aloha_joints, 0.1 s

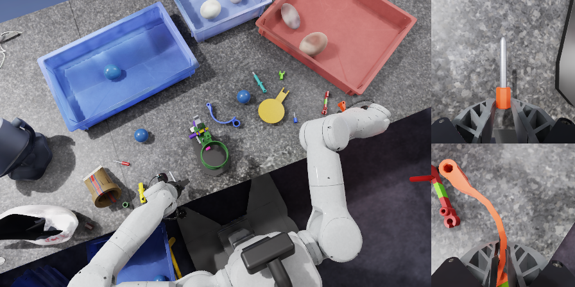R joints 11 -72 -149 -85 -144 34 40, 309 -606 63, 22 -15 -96, -88 -47 -13, 8. L joints -18 -27 40 -122 -153 16 49, 353 174 81, 20 -18 -96, 10 -97 20, 15. Camera 191 77 1257, 22 -10 -97, -41 -91 0
[-0.314, -0.469, 0.692, -2.126, -2.674, 0.287, 0.859, 0.19, 0.189, -1.253, -2.594, -1.490, -2.509, 0.595, 0.702, 0.10]

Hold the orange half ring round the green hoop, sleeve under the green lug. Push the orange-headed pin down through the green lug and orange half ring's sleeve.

[-0.316, -0.455, 0.670, -2.127, -2.735, 0.235, 0.848, 0.00, 0.213, -1.273, -2.586, -1.521, -2.417, 0.651, 0.631, 0.00]
